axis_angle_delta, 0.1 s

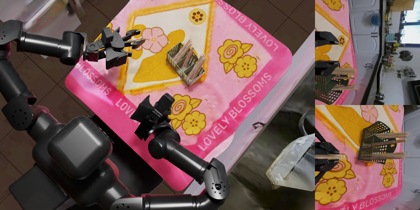R 390 -68 174, 67 5 -74, 6 -100 -2, 9. L 519 210 237, 90 -37 -21, -37 -93 4, 36. Camera 196 -193 1473, 12 12 -99, 68 -74 0

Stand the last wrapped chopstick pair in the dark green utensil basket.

right position: 3.6 0.9 4.6; rotation: 0.06 -0.99 0.10 9.8; gripper: 0.0
left gripper: 3.6
